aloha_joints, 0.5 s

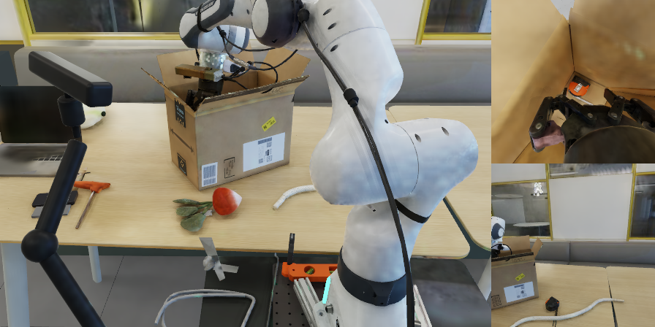R joints 20 49 10 -70 9 105 53, 584 373 169, -34 14 -93, 47 88 -4, 88. Camera -547 189 728, 86 5 -51, 5 -100 0
[0.353, 0.857, 0.176, -1.226, 0.155, 1.837, 0.923, 1.00]

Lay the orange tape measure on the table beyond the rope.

[0.338, 1.187, 0.169, -0.828, 0.237, 1.615, 1.111, 1.00]
